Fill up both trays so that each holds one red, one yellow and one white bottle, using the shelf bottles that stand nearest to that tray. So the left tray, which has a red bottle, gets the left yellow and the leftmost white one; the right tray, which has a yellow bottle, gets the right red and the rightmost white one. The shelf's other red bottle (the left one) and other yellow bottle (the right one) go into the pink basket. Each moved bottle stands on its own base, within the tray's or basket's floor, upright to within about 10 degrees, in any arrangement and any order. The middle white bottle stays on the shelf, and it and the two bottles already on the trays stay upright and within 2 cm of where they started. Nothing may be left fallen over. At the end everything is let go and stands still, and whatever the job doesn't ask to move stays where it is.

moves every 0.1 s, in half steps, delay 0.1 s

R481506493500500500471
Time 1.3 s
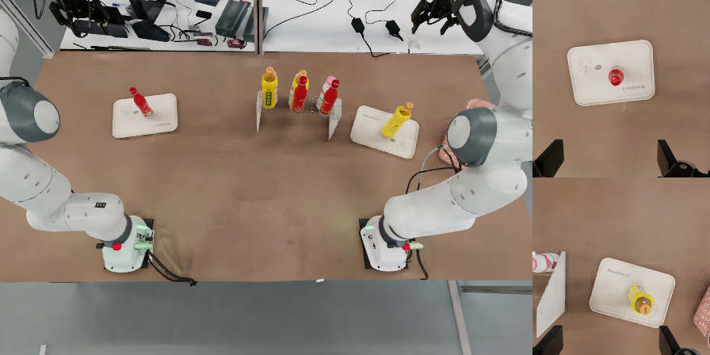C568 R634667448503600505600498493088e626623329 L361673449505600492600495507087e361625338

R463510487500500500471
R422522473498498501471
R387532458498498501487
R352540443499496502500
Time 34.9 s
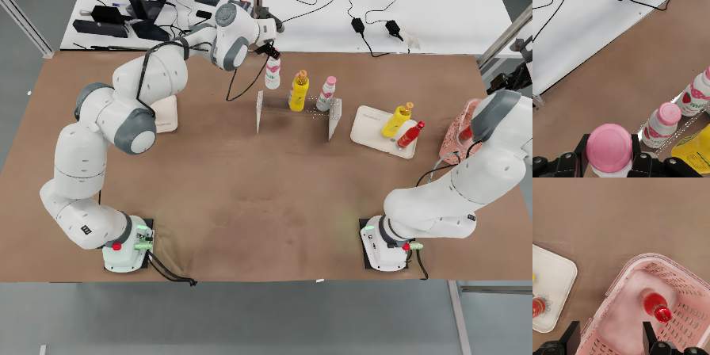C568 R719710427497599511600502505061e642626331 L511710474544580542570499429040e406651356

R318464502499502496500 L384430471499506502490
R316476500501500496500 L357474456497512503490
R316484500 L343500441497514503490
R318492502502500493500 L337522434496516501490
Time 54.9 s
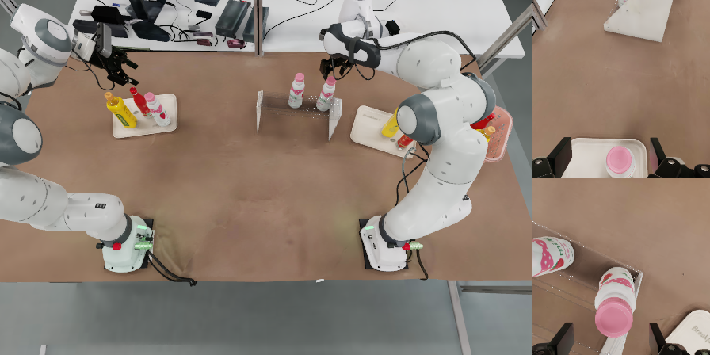C568 R576738465501600499594500533073e609638355 L381712443559580512519500402075e360620321

R502546501
R502530499
R502516499
R502508499
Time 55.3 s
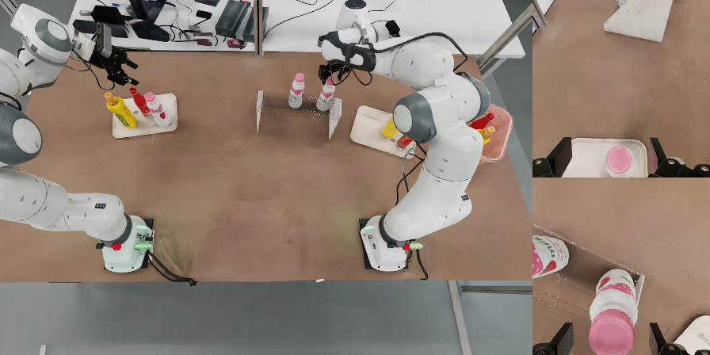C568 R576744465501600498594500533073e608640357 L381712443559580512519500402075e360620321

R502506499
R501506498
R501506498
R501506498
R503506497
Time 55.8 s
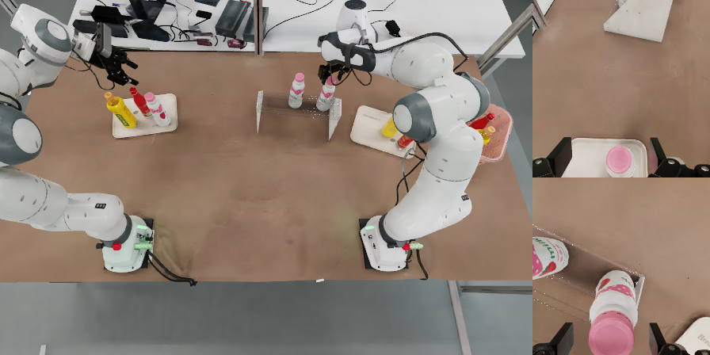C568 R576745465501600499594499533073e608640357 L381712443559580512519500402075e360620321

R503502495
R503498495
R503494495
R503492495
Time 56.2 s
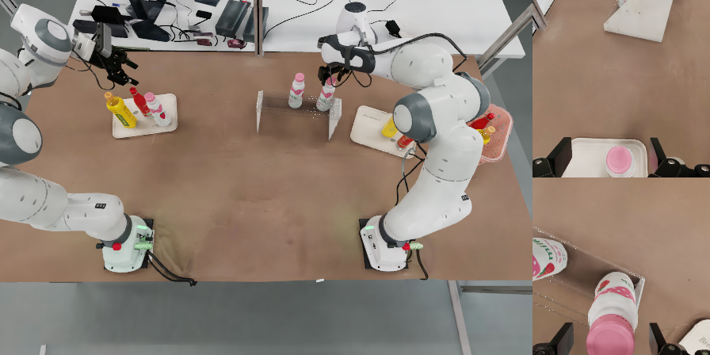C568 R576746465501600500594499533073e608640357 L381712443559580512519500402075e360620321

R501492496
R501496496
R499498498
hold
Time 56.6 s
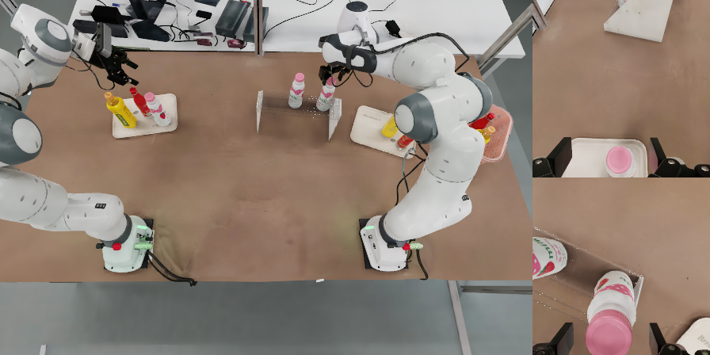C568 R576745465500600500595499533073e609639356 L381712443559580512519500402075e360620321

R496502501
R496502501
R496502501
hold
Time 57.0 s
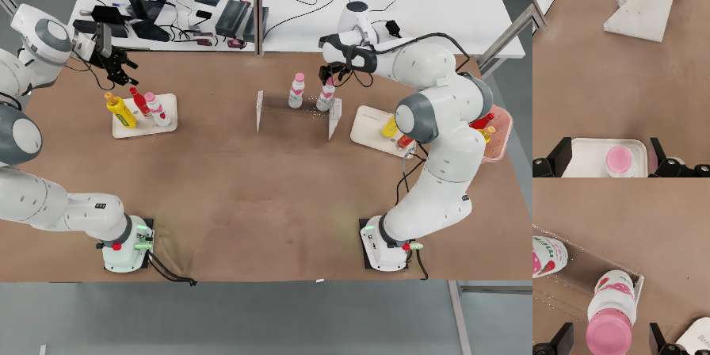C568 R576745465500600500594500533073e609639356 L381712443559580512519500402075e360620321

hold
hold
R499502502500500500460
R499502502500500500460
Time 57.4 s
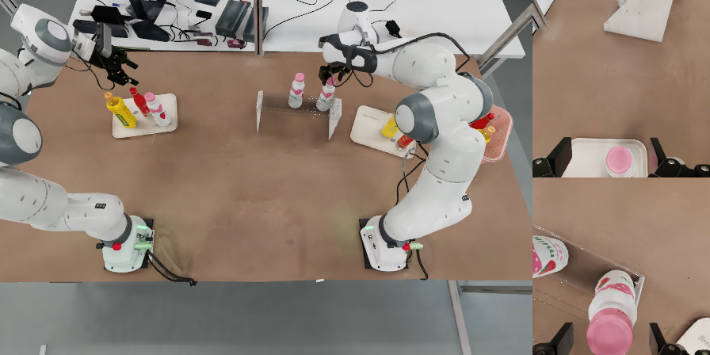C568 R576745465500600500594500533072e609639356 L381712443559580512519500402075e360620321

R499502502500500500460
R499502502500500500460
R499502502500500500460
R499502502500500500460
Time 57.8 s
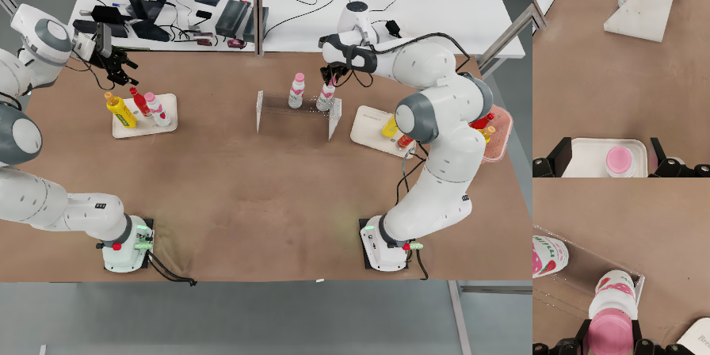C568 R576745465500600500594500533040e609639356 L381712443559580512519500402075e360620321

R499502502500500500460
hold
R499482502
R499462502
R499416502
R499374498
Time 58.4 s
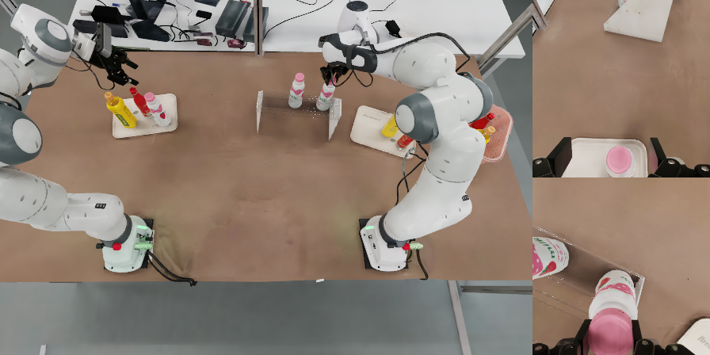C568 R576744465500600500594500533040e609638355 L381712443559580512519500402075e360620321

R503328495
R504302493
R526310489500496500490
R548332485500494500490
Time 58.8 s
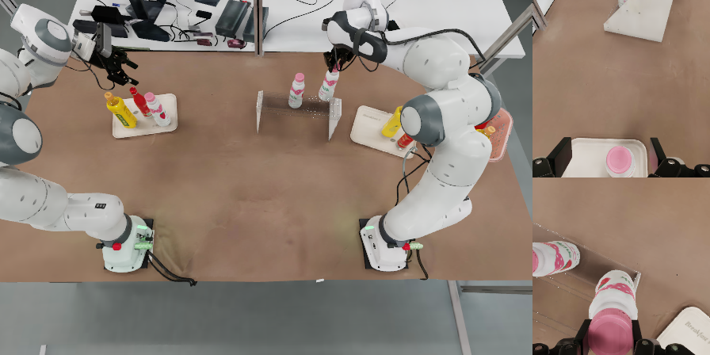C568 R576722465500600500594500534040e611635352 L381712443559580512519500402075e360620321

R590398471499484498490
R624452460498476499490
R647516437497464497490
R657558416497454497490
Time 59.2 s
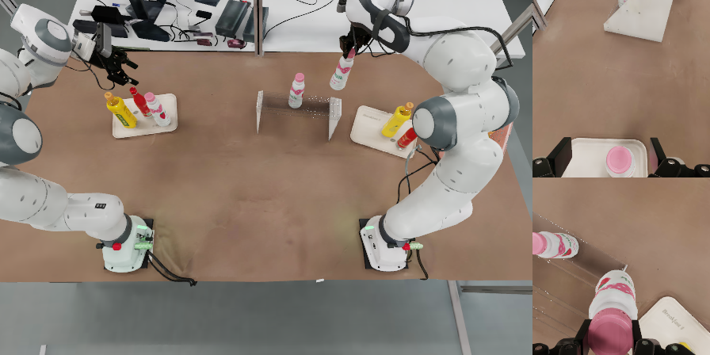C568 R587705463499600501591501543040e615631346 L381712443559580512519500402075e360620321

R649586393499450498490
R639598377501446498490
R624600361501450498490
R613598351504452499490
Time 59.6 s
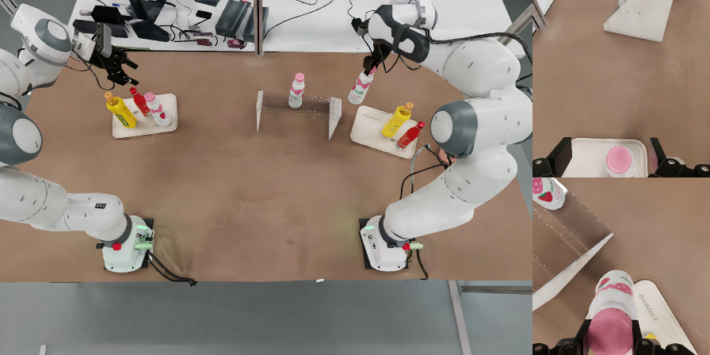C568 R607716455499600499579502562040e621627338 L381712443559580512519500402075e360620321

R594586356504462499490
R579576364504470499490
R556556394504480499490
R536542420506486498490
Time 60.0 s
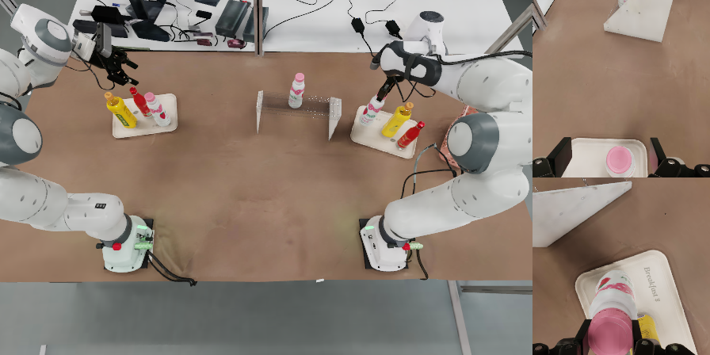C568 R624734434499600498562503578040e625622325 L381712443559580512519500402075e360620321

R522518452506492498490
R514502474506496498490
R511490487
R510486491
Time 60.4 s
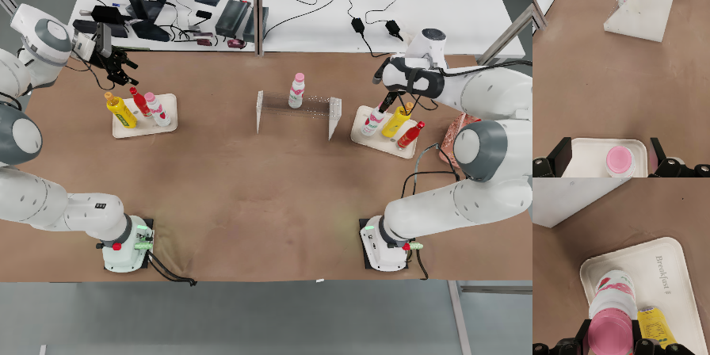C568 R626739428499600498559502581040e626621320 L381712443559580512519500402075e360620321

R511486493
R510486491
R508488492
R504492493
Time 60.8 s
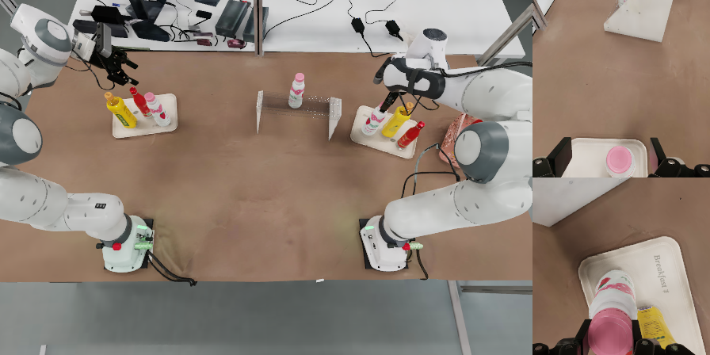C568 R627738427499600500559501581040e627621319 L381712443559580512519500402075e360620321

R500496494
R497500497
R496502501
R495502504
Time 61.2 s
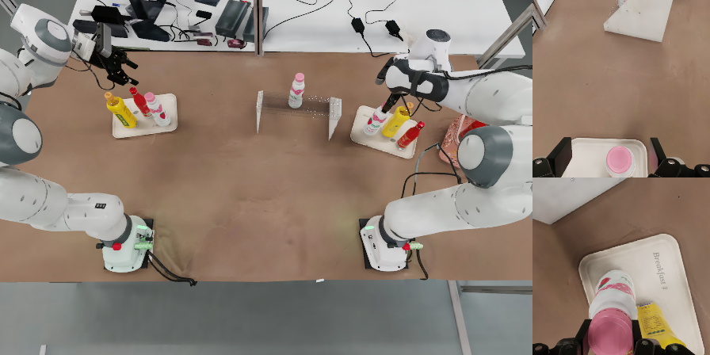C568 R628737426499600501559500581040e627621317 L381712443559580512519500402075e360620321

R497502505
R499502504
R501502504
R501502504
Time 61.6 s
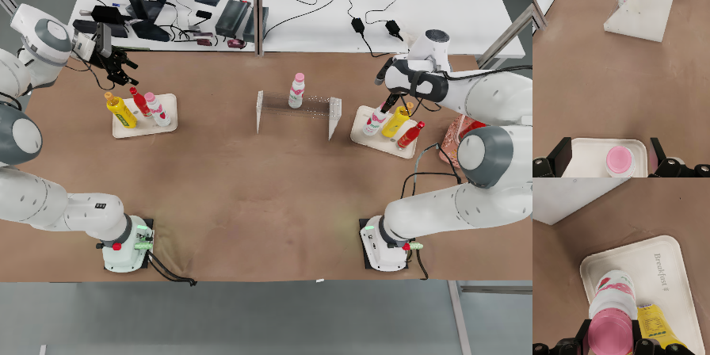C568 R627737426499600501558500581040e627621317 L381712443559580512519500402075e360620321

R501502504
R501502504
R501502504
R501518504
R501532504
R501546504
R501552502
R500544500
R498534499
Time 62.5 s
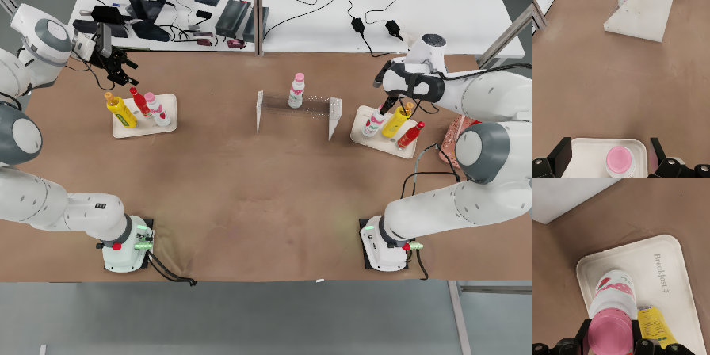C568 R628742427500600501558499581040e627621319 L381712443559580512519500402075e360620321

R498520499
R498510499
R498504499
R498504499
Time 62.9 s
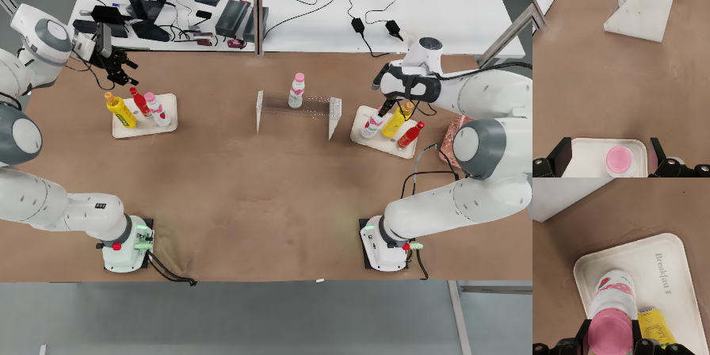C568 R628745427500600500558500581040e626621322 L381712443559580512519500402075e360620321

R498504499
R498504499
R498502499
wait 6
R498502499498502501535
R498502499498502501535
R498502499498502501535
R498502499498500501528
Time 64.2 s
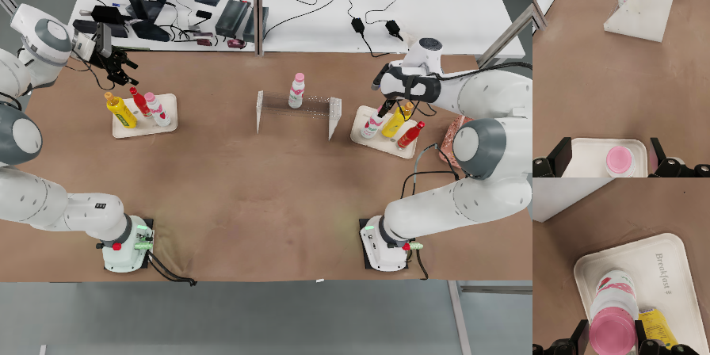C568 R628746427500600500559500581053e626621322 L381712443559580512519500402075e360620321

R498498501500500500515
hold
R501474502
R501452502
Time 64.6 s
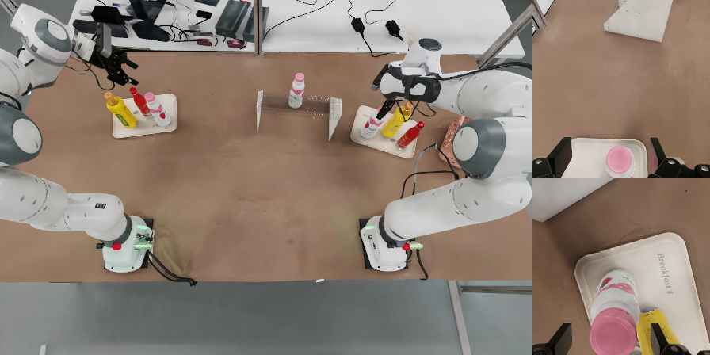C568 R628746426500600500559500581075e626621322 L381712443559580512519500402075e360620321

R501402502
R499356498
R499326496
R500316494
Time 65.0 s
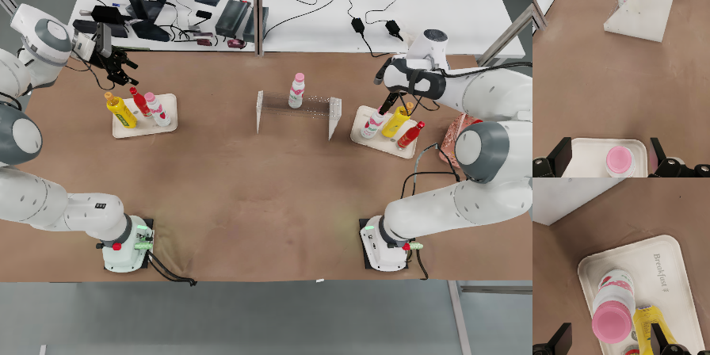C568 R627736427499600499559501581075e627621318 L381712443559580512519500402075e360620321

R502350491
R502390491
R502440493
R503474495
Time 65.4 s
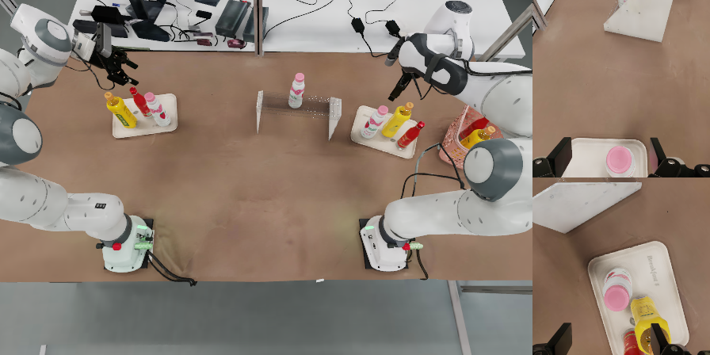C568 R627715427498600501559500581075e628620309 L381712443559580512519500402075e360620321

R505488496
R505492496
R505492496
R505492496
R506490498
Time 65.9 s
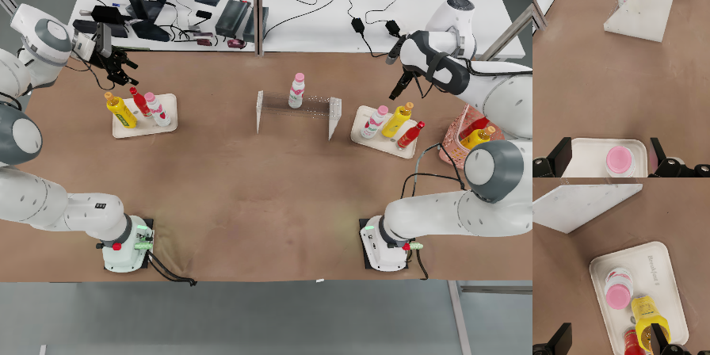C568 R627713427498600501558501581075e628620309 L381712443559580512519500402075e360620321

R506490500
R509492502
R509496502
R508500500
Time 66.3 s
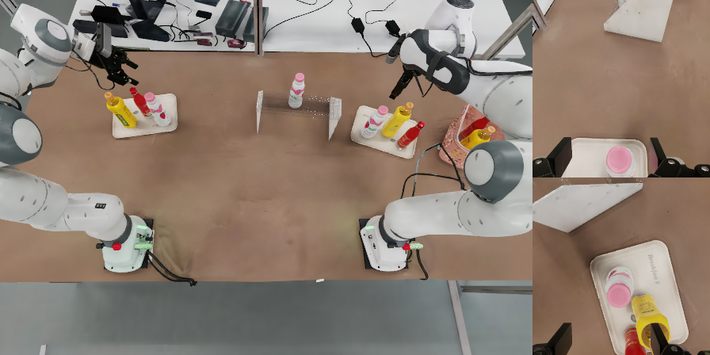C568 R627712427499600500558501581075e628620309 L381712443559580512519500402075e360620321

R506502500
R504502499
hold
hold
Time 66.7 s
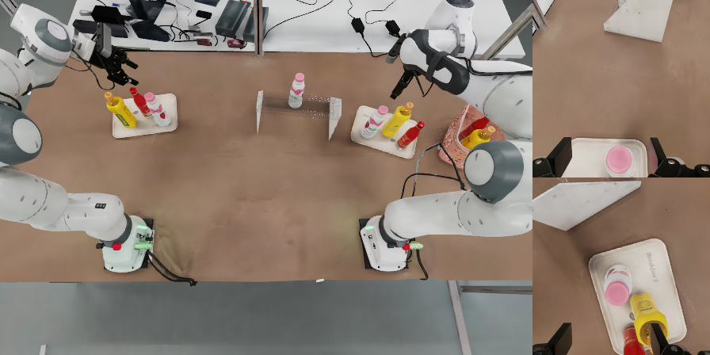C568 R627712427500600500559500581075e628620309 L381712443559580512519500402075e360620321

hold
hold
hold
hold
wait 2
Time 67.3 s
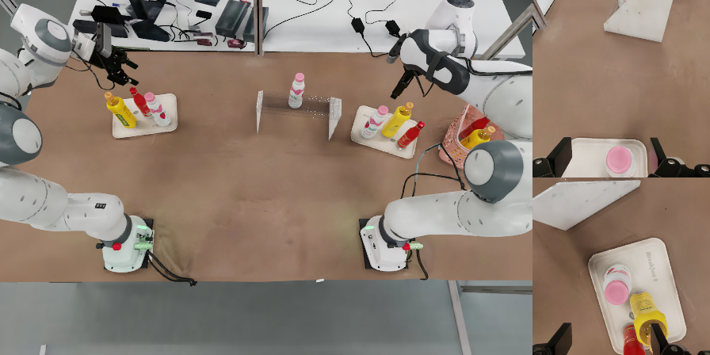C568 R628712427500600500559500581075e628620309 L381712443559580512519500402075e360620321

hold
hold
hold
hold
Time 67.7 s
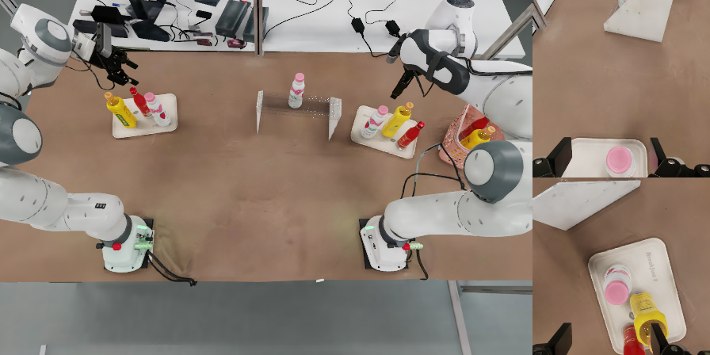C568 R628712427500600500559500581075e628620309 L381712443559580512519500402075e360620321

done
